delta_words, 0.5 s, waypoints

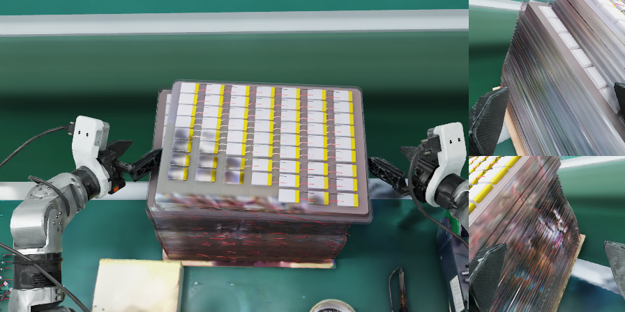R 216 714 419, -57 37 74, 81 41 42, 79. L -170 714 441, 62 34 71, 78 -40 -48, 81. Camera 925, -3 86 51, 100 3 0

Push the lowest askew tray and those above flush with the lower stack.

R left 54 up 14 away 12 tipaway 2 ccw 6 tipleft 4 open 4 L right 4 up 4 away 2 cw 5 tipright 3 open 1
